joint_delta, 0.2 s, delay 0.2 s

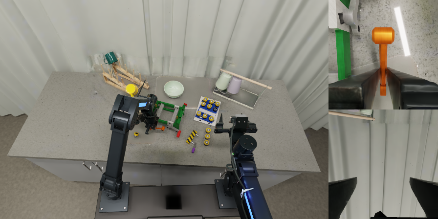R joints -2 21 8 9 2 -2, 268 -269 354, 99 -6 -8, 6 100 -4, 86. L joints -19 134 84 -40 13 -90, 370 83 71, -8 -21 -98, -94 34 0, 10. Camera -164 44 1059, 56 -2 -83, -3 -100 0

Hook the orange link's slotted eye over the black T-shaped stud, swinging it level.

L500499500502508501490
